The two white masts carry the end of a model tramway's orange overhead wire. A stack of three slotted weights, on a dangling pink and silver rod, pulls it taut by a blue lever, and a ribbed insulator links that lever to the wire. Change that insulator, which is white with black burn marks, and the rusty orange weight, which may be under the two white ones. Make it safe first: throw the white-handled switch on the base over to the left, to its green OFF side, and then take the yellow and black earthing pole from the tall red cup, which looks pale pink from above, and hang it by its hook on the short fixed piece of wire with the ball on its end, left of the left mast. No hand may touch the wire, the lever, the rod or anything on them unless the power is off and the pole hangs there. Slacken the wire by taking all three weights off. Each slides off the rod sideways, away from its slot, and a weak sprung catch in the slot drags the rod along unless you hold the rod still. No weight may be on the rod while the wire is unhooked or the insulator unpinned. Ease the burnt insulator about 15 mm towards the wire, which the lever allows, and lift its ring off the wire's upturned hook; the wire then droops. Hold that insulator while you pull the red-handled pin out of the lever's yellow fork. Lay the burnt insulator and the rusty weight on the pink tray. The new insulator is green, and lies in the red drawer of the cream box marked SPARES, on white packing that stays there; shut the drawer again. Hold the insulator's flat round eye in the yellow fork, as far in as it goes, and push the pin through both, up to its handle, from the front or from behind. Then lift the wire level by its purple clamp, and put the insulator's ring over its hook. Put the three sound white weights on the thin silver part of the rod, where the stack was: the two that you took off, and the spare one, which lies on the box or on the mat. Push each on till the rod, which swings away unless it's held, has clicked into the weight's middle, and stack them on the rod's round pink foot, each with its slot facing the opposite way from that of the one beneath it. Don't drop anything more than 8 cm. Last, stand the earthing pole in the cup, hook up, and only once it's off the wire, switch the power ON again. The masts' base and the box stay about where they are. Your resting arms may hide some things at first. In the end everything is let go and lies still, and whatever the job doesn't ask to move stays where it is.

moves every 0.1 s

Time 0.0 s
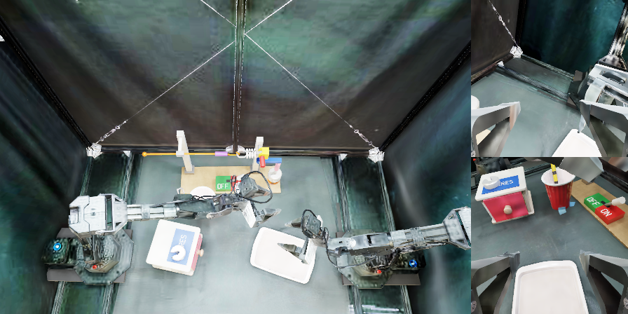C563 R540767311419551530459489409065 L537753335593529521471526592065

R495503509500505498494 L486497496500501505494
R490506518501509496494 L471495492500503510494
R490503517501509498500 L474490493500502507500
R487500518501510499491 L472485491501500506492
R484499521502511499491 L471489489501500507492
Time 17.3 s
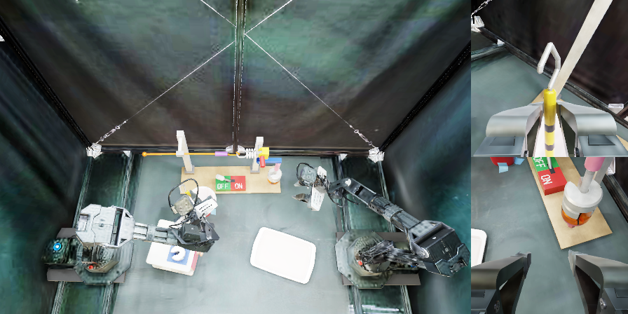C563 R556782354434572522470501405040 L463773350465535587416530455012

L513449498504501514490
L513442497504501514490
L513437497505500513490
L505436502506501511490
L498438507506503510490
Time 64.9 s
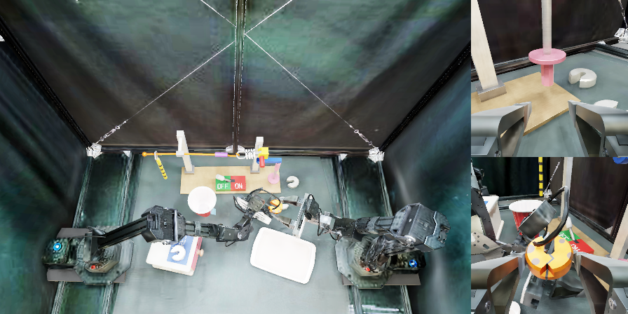C563 R537777337410518539461502408049 L536803363556520580418498558039

R499510472495506499490 L500493503
R501513473495506498490 L501494503
R503516473496506496490 L501494503
R503518472496506495490 L501494503
R506521471495506494490 L501494503
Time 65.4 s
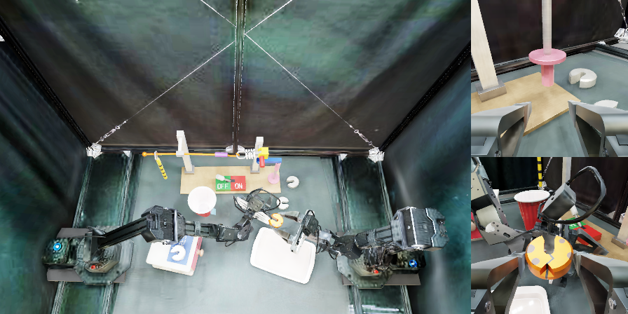C563 R537781326415523547452498412049 L536803363556520580418498558039

R508523471495505493490 L501494503
R510525470495505491490 L501494503
R512526470495506491490 L501495502
R513526468495506491490 L500497502
R515525467496505491490 L500499502
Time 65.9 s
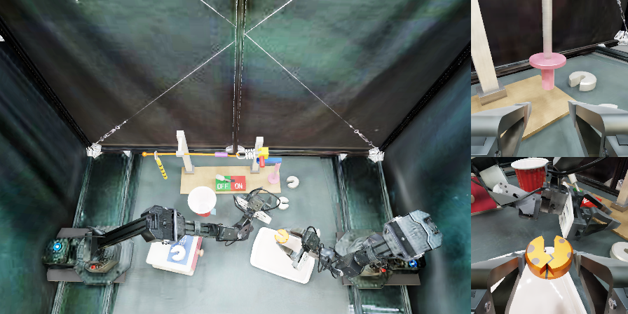C563 R543791314423536553443499418050 L536802363556519580418498558039

R510518475497503493490 L500499502
R512518477497503494490
R514519478497504494490
R514518475498503494490
R511517480499502496490
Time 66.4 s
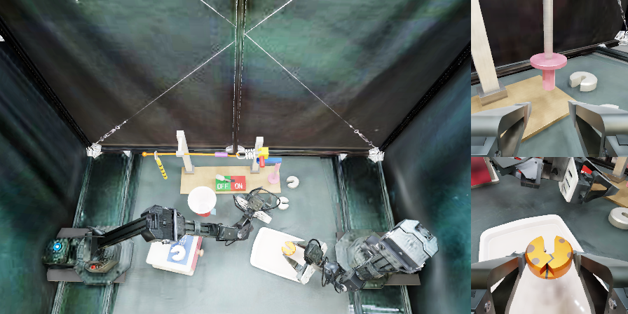C563 R550799306431545556437501422050 L536802363556519581418498557039

R508516486499501497490
R504512490
R501512492
R499512493
R499512494
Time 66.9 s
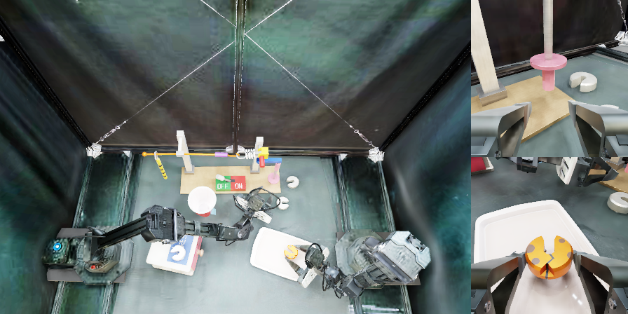C563 R552804304433547558435501424050 L536802363556519581418498557039

R498508494
R498507494
R498508494
R498510494
R498510494
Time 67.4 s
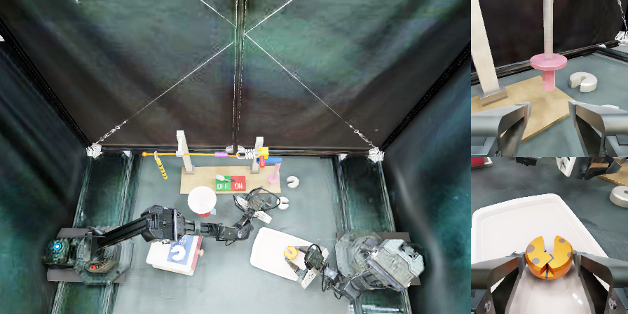C563 R552807304433547558435501424050 L536802363556519581418498557039

R498507495
R497504494
R497502494
R498502495
R498502495
R498501496
R498502495
R498501496
R499502496
R498501496
R499502496
R498501496
R499502496
R499502496
R499502496
R499502496
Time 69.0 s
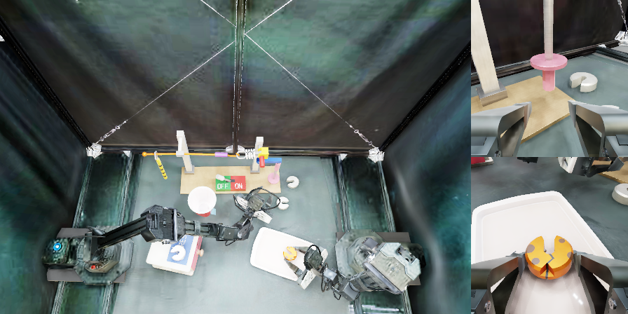C563 R552808304433547557436501423050 L536802363556519581418498557039

R499502496
R498501496
R498501496
R499501497
R500501498
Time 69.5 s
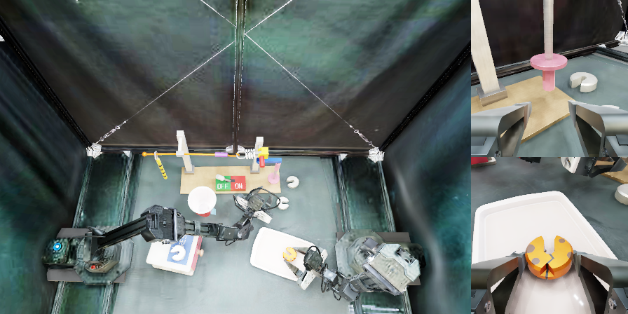C563 R552808303432547557437501423050 L536802363556519581418498557040

hold
hold
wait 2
R500501499500501499517 L500493494499505503500
R500501499500500499517 L501486489498510505500
R500501499500500499512 L501474483497516506500
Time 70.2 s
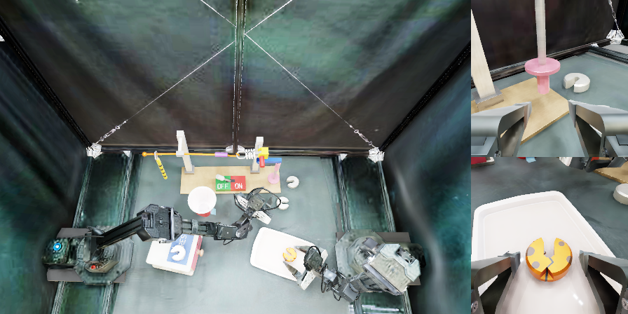C563 R552808303433547557436501423064 L536798361561522576423497563040

L500468480497519507500
L499477486498514505500
R504495494 L498476487498513504500
R510489490 L496474485497515504500
R511487489 L496471485497515504500
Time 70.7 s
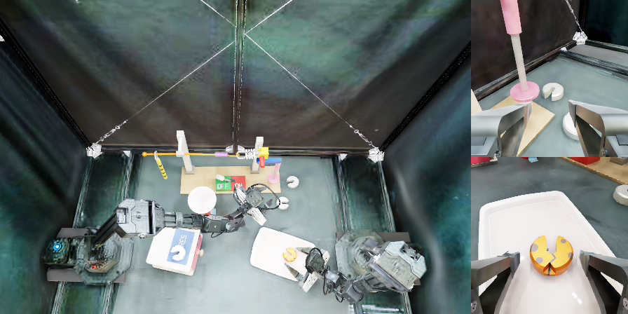C563 R554806301432547556437502422064 L537784355576528559440496580040

R515479488 L493461483496517504500
R519470488 L491454481495519504500
R506472495502497500500 L488453483496518504500
R491479504505494500500 L486460486497515504500
R481485512508493500500 L486467487498513504500
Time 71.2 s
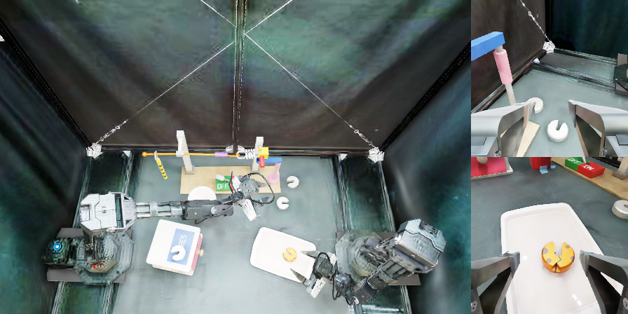C563 R555796296429546553442505419064 L533763348587533537461499592040

R485490512506496500500 L490481491498509503500
R484491513507494500500 L489480493499509503505
R481490515508492499500 L485478493499510505505
R479489518509491499500 L483473494498510505500
R484492515507494500500 L487480496499507504500
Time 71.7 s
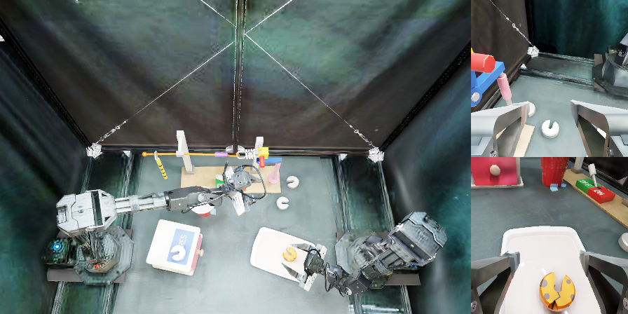C563 R546792301424541550452514414064 L527750346590537524475499597044

R488493512507494500500 L489486498500505504500
R490494510507494500500 L491485499501505504500
R491494511506495500500 L491486500500505504500
R493495510505496500500 L493488502499504503500
R495496509504497500500 L495491502499503502500
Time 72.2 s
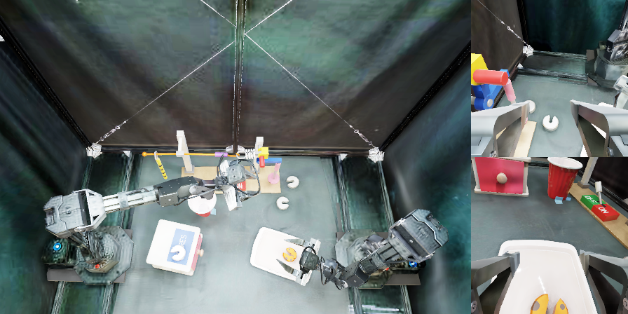C563 R542789303419537546459521411064 L522743346589541518482497598044

R496497508503498500500 L497494500499502502500
R497497507 L498495499
R498498507502499499500 L498495500499502501500
R497498507503499499500 L498496500
R497498507503499500500 L498496501499502501500
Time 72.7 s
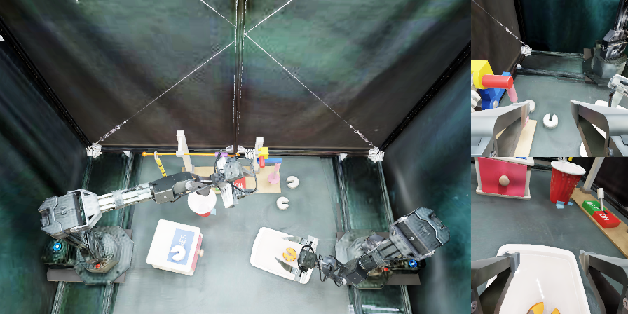C563 R540788305418536544462524410064 L520740346589542516484496599044

R498498507 L500498501
R500499505
R501500505 L502502500
R501500504 L503503500
R501501504 L503503500
R501501504 L503503500
R501501504 L503504500
R501500504 L503504500
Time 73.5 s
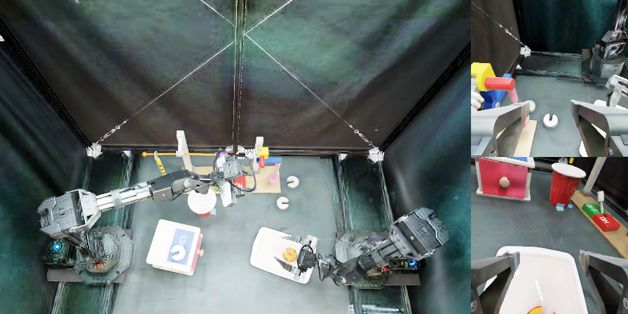C563 R539787305417535544463525410064 L520738346589542515485496599044

R501500504 L502503500
R501501504 L502504500
R501501504 L502505500
R501500504 L502505501
R501500504 L502505501
R501501504 L502505501
R501501504 L501506501
R501500504 L501507501
R501500504 L501505500
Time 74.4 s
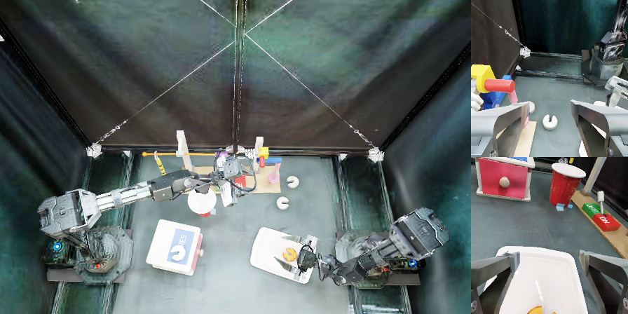C563 R539787305417535544463525410064 L520738346590542514486497599044

R501501504 L501505500
R501500504 L501505500
R501500504 L501505500
R501501504 L501505500
R501500504 L501505500
R501500504 L501503500
R501501504 L501504499
R501501504 L501503500
R501500504 L500503499
R501500504 L500503499
R495495509504497500495 L492491504500502504500
R490490514508493500495 L483480509500505507500
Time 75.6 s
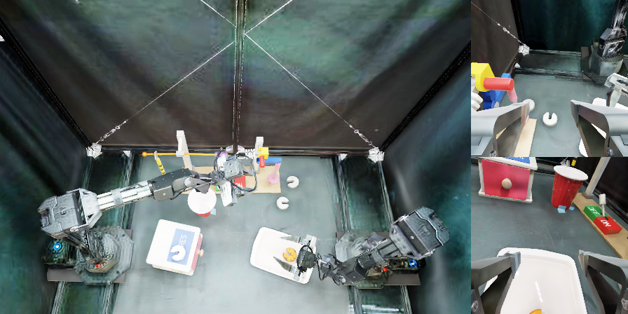C563 R538786305416534542466527410062 L519738346588545513488496599044

R487487519510492501500 L476471515501506508500
R492491514507494501500 L481475511501504504500
R492490512508493500500 L484480518500504506500
R491487513511491500500 L486485525500504509500
R491486517512492501500 L485488531500504510500
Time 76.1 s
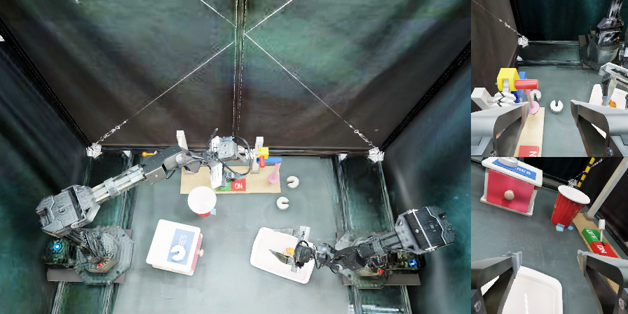C563 R533781310411528535477539411060 L511729355583555507495495600044

R492485517512492501500 L491502536498503510500
R493485515512492500500 L499512536497503509500
R493484515512492501500 L503516536497503508500
R493481519515491501500 L507519527497502506500
R491476521518490501500 L510521519497502504500
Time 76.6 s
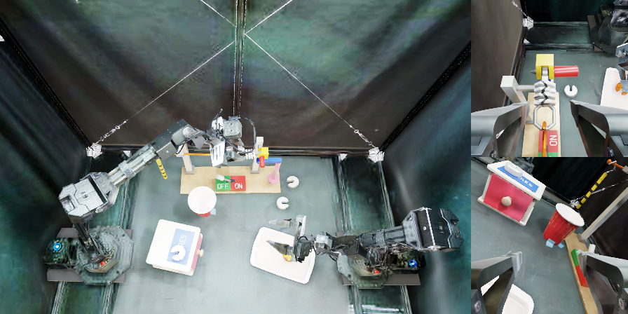C563 R530775316406522526490556418060 L511734370576565503499497600044

R492473525520490501494 L514520508
R492471527520490501494 L516520503
R494471529521491500495 L516519500
R495470530522492500500 L518519498
R496469532522493499500 L513511496
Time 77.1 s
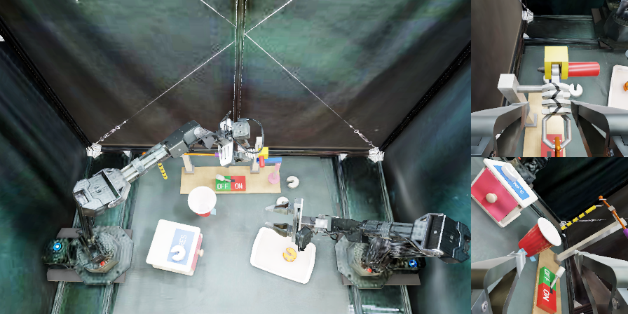C563 R528764326403516516503579439053 L517743373575566502499498600044

R496467534522493499500 L508504495
R498467535521493498500 L504499496
R500467536520494498500 L503498496
R501476527514496499500 L503499495
R502475527514496498500 L503499495
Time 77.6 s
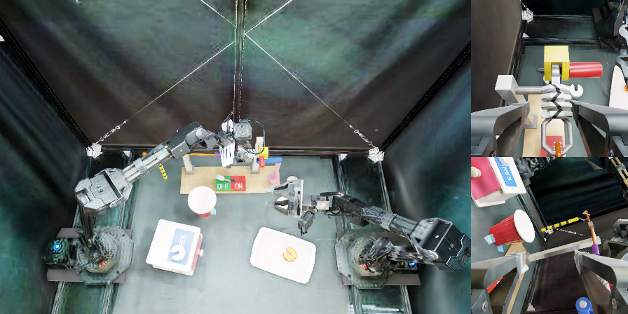C563 R527753338402517510512592464053 L517744373575566502499498600044

R503472529515494496500 L503499495
R503476528512496497500 L503499495
R506477530512496495494 L503499495
R508476532513495493494 L502499496
R508478529511496494500 L502499497
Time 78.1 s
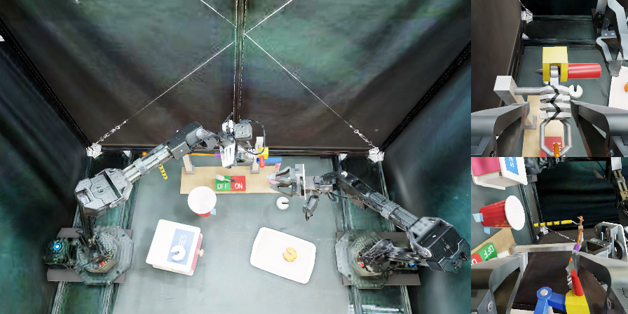C563 R529744348403524504523596484047 L518743373575566502499498600044

R510481528509497493500 L502499497
R510484525507496493500 L502499497
R512483526507497493500 L502499497
R510486522506498494500 L502499497
R509489519504499495500 L502499497
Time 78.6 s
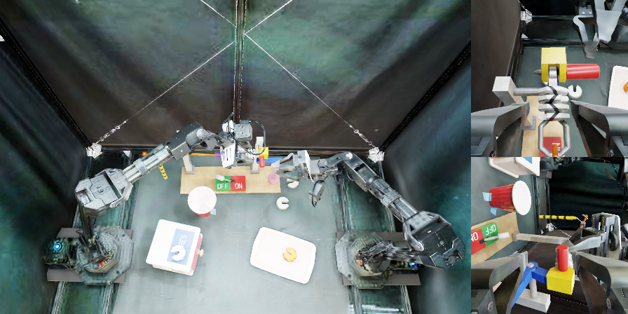C563 R533740356406535500535594497047 L518743372575566501500498600044

R508490516503499496500 L501499498
R508491515502500497500
R507491514501501497500
R507492513501501497500
R506491513501501498500
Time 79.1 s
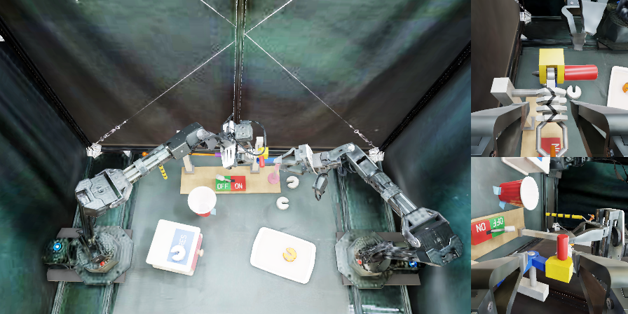C563 R536739360409541498541591501047 L518743372575566501500498600044

R507491513501501498500
R505492511
R504493509
R502494507
R502494507
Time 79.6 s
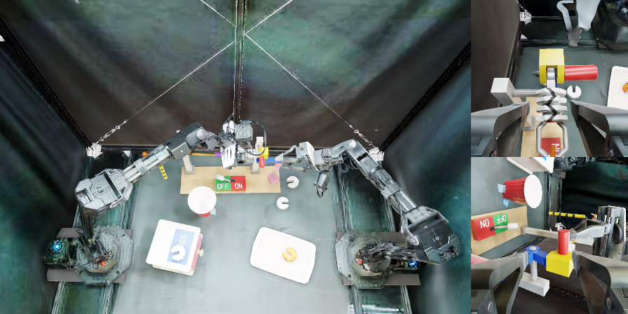C563 R537738361410544498544590502047 L518743372575566501500498600044

R501493507
R501493507
R502494507
R502494506
R502494506
R502494507
R502494506
R501494506
R501494506
R502494506
R502494506
R502493507
R501493506
R501494506
R502494507
R502494507
R502494507
R501494506
R501494506
R501495505
R501495505
R501495505
R501495505 L500500500500500500472
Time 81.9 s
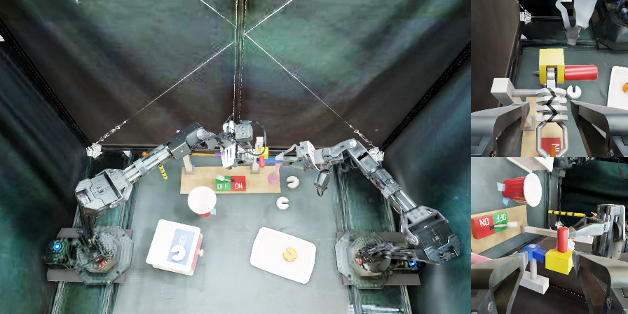C563 R538738362410544498543590502047 L518743372575566501500498600039

R500495504 L500501500500500500472
R500495504 L500500500500500500483
R500497503 L500500501500499500487
R501498503 L501500500500500500487
R501498503 L500500501501500500487
R501498503
R500498503
R500498503
R500498502
R500498501 L497500501
R500498502 L494499501
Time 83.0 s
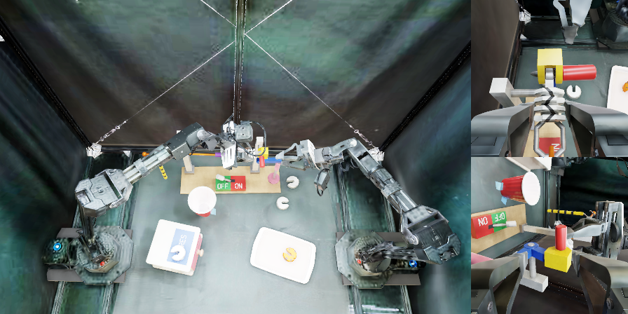C563 R538737362410543499543590501047 L518743371575566501500498600030

R500498501 L494499501
R500498501 L491499501
R500498501 L489499501
R500498501 L490499501
R500498501 L493499501
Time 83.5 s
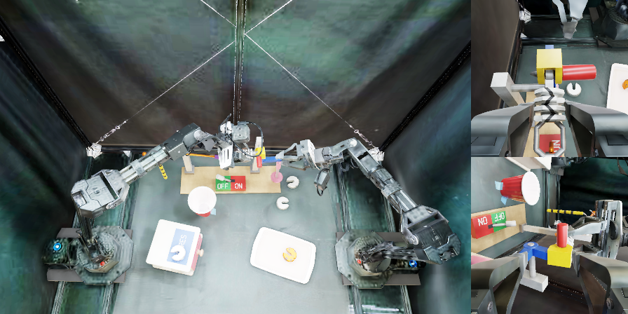C563 R538737362410543499543590501047 L516744371575566501501497600030

L495498501
L496498501
L496498501
L496498501
L496498501
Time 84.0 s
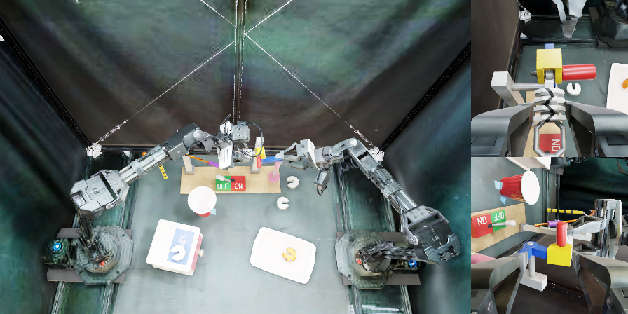C563 R538737363409543499543591501047 L516744371575566501501497600030

L496497501
L497498501
L498498502
L499499502
hold
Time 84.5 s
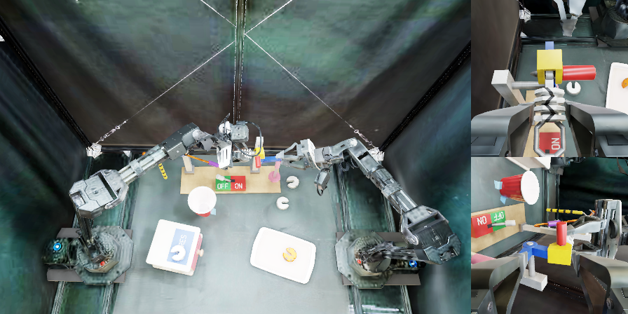C563 R538737363409542500542591501047 L515743371575566501500498600030

hold
hold
hold
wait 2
R496501499 L506498501
R491502498 L511497502
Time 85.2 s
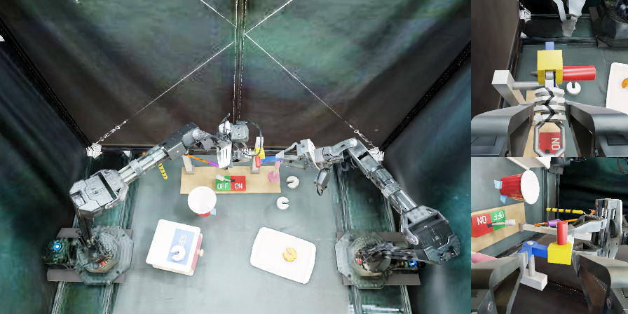C563 R537737363409542500542591501047 L515743371575566501500498600030

R491502498 L517498501
R493502497 L520500501
R489505498 L515501501
R483507498 L509501501
R480509497 L505501501
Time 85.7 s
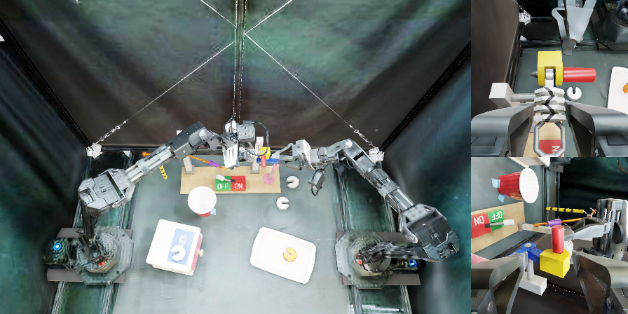C563 R534738363410543501543590500047 L520743371575566501501498600030

R481508496 L504501501
R484507498 L504500501
R489504498 L504500501
R490503498 L504501501
R490503498 L503500500
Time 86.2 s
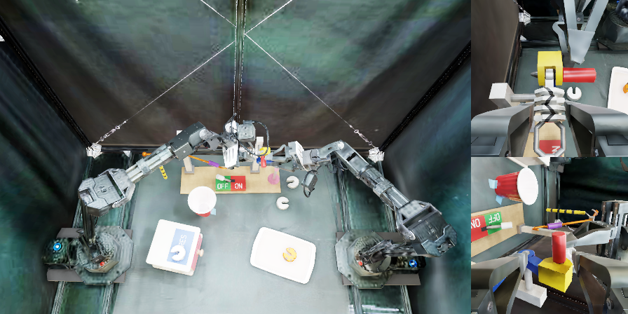C563 R529741363410543501543590500047 L520743371575566501501498600030

R489503497 L503500500
R489503497 L504501501
R489503498 L504501501
R492503497 L503500500
R494502498 L503500500
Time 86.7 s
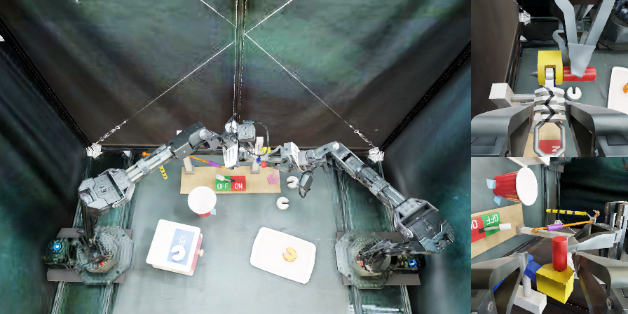C563 R526742363410543501543590500047 L520743371575566501501498600030

R496501498 L504501501
R497501498 L504501501
R496500497 L503500500
R496500497 L503500500
R497500497 L504501501
R497500497 L504501501
R497500497 L504501501
R497501497 L504501501
R497500497 L503500500
R498501497 L503500500
R498501498 L503500500
R498500498 L503500500
R498500498 L503500500
R498500498 L503500501
R498500498 L503501501
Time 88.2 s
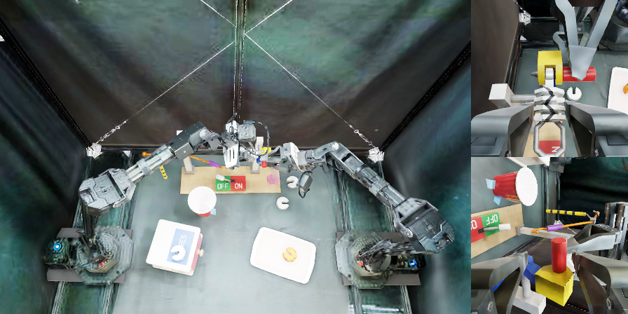C563 R526742363410543500543590500047 L520743371575566501501498600030

R498501498 L502501500
R498501499
hold
hold
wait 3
R500500500500500501460
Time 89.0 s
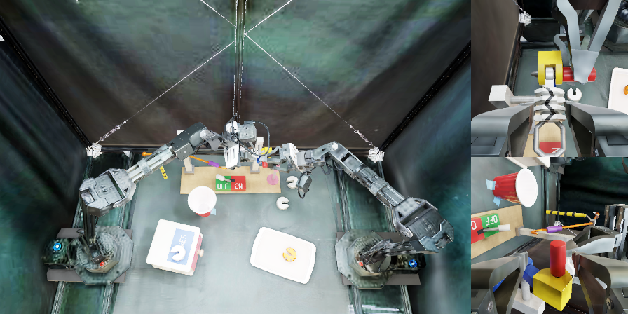C563 R525742362409542500542591501040 L521743371575566501500498600030

R500500500500500501460
R500501499500500500473
R502505500500500498492
R502506500500500498492
R502506499500500498492
R502506499
R502506500
R502506500
R502506500
R502506500
R502506500
R502506500
R502505499
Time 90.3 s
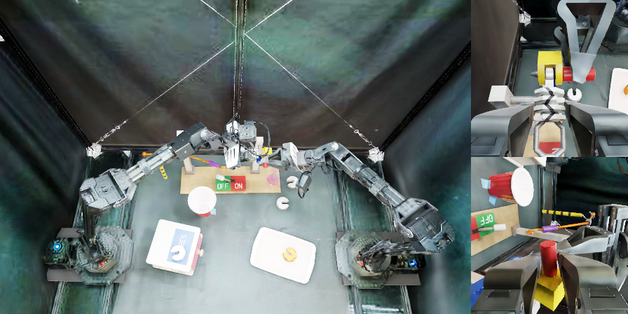C563 R525740362409541500541591502015 L521743371575566501501498600030

R502505499
R502506500
R501504498 L500500501
R500502496498500499490 L500499502
R500501496 L500500502
R500500493 L500500503
R500500491 L500500502
R499500491
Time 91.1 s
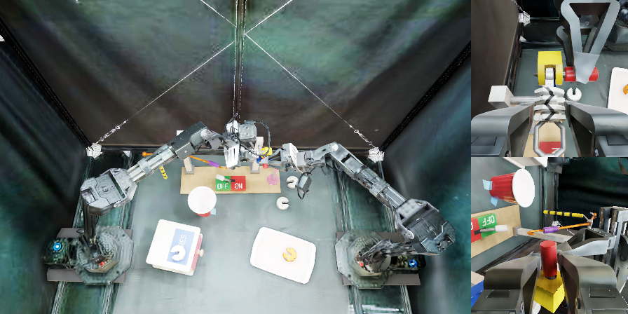C563 R525740361409542501542591501015 L521743372575566501501498600030

R500500493 L500500502
R500500494 L500500502
R499500494 L500500502
R500499494 L500500502
R500499494 L500500502
R499500495 L499500502
R500499495 L500500502
R500499495 L499500502
R500499495 L499500502
R500499495 L499500502
R500499495 L499500502
R499499497 L499500502
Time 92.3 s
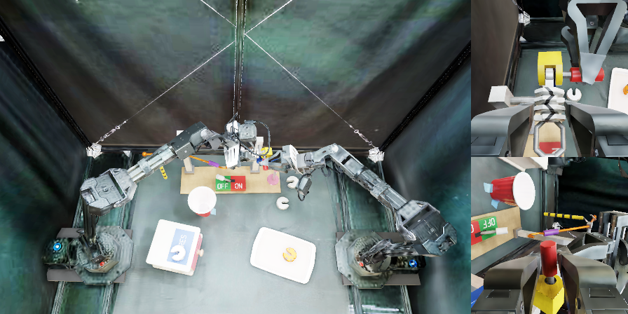C563 R525740360409542500542591501015 L521743372575566501501498600030

L499500502
L499500502
L499500502
hold
R500500494 L500500500
R500500489 L500501499
R500500487
R500500486
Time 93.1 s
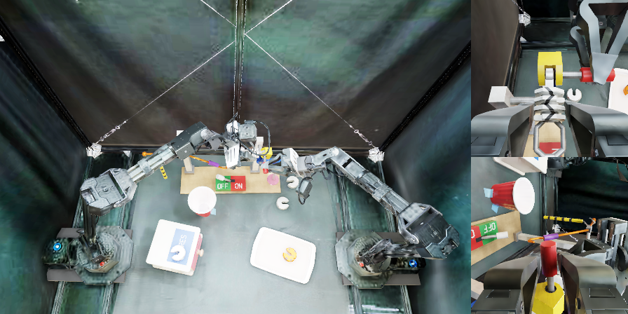C563 R525740357409542500542591500015 L521743372575566501501498600030

R500500486
R500500486
R501500487
R502500488
R502501493
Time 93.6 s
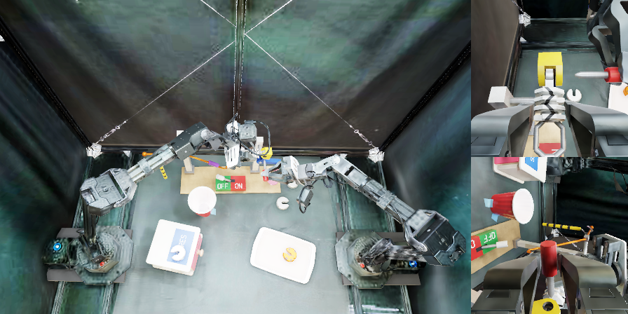C563 R524740350409542499542591500015 L521743372576566501501498600030

R501502499
R502502503 L493499499
R502502503 L487500499
R501502503 L484499500
R502502503 L488497499
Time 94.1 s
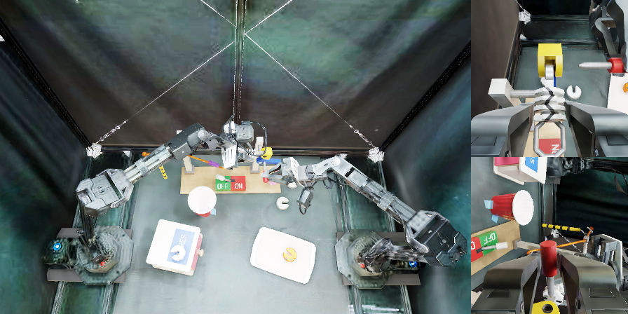C563 R524740349409542499542591500015 L519744371575566501500498600030

R502502503 L489496500
R502502503 L489496500
R501502503 L488496500
R501502504 L488497499
R501502503 L488497499
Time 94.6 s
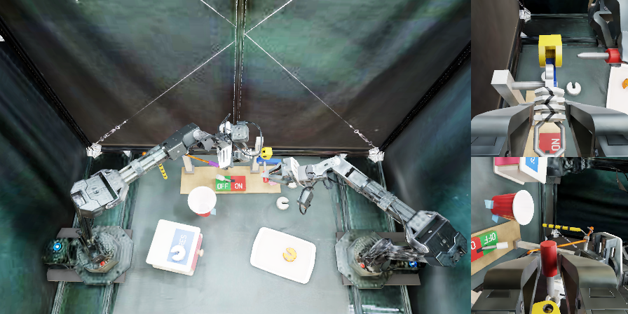C563 R524740349409542499542591501015 L515744373575566502499498600030

R501502502 L490496499
R501502503 L497497492
R501502503 L503497486500503500490
R501501502 L504497485499503500490
R501501502 L504497485500504500490
R501501503 L504497485500504500490
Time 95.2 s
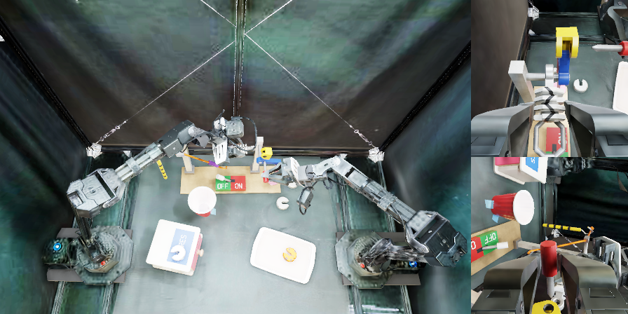C563 R524740349409542499542591500015 L512744376575566504497497600030

R501501502 L505497484500504500490
R501501502 L505497484499503500490
R501501502 L505497484499503500490
R501501502 L504497484499504500490
R501501502 L504497484499504500490
R501501502 L505497484499503500490
R500501502 L504497484500503500490
R500501502 L504497484500504500490
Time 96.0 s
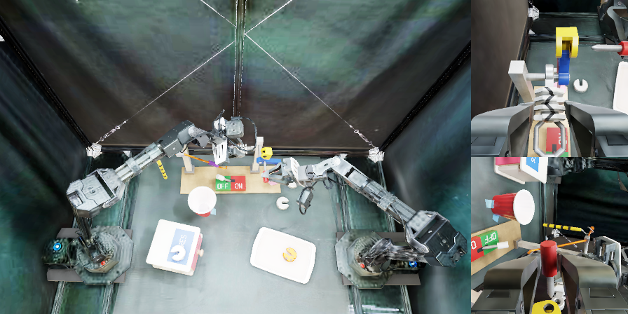C563 R524740349409542499542591501015 L512744376575566505497497600030

L504497484499504500490
L505497484499504500490
L505497484499504500490
L505497484499504500490
L505497484499504500490
L505497485500503500490
L505497485500503500490
L505498485500504500490
L505498485499504500490
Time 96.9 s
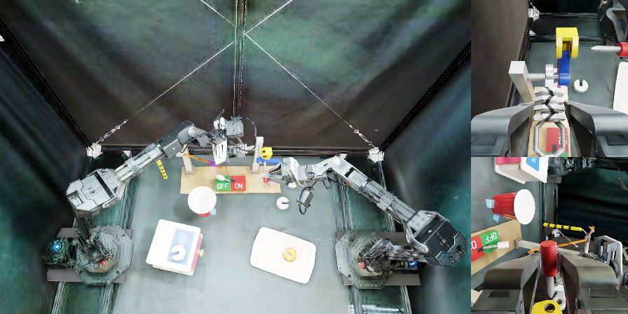C563 R524740350409542499542591500015 L512744376575566505496497600030

L504498484499504500490
L504498484499504500490
L504497484500504500490
L504484472501507496490
L503471460502509492490
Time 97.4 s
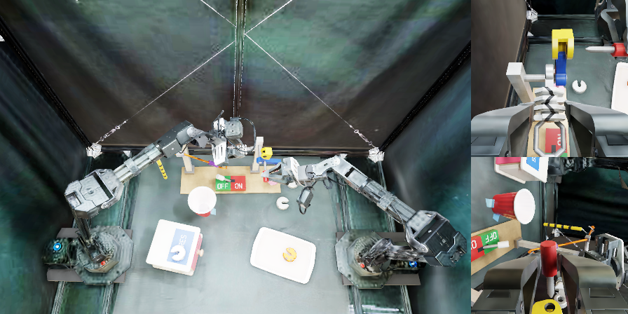C563 R524740350409542500542591500015 L511742374577564504498496600030

L504468450501511490490
L507472445500513489490
L508478443500513489490
L507485454499510492490
L510494453498510493490
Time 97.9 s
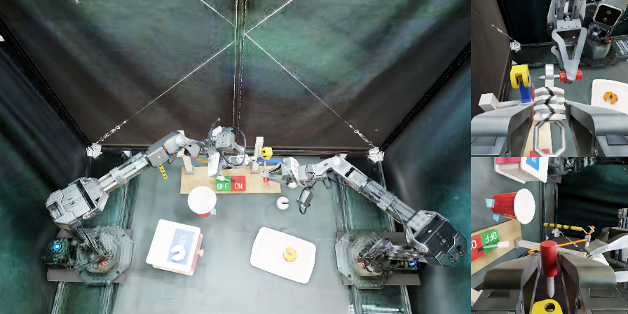C563 R524740350409542500542591500015 L512731359586551496509493599030

L513502449497511493490
L516507443496512492490
L513504451496510494490
L514511456495508495490
L516518457494507496490
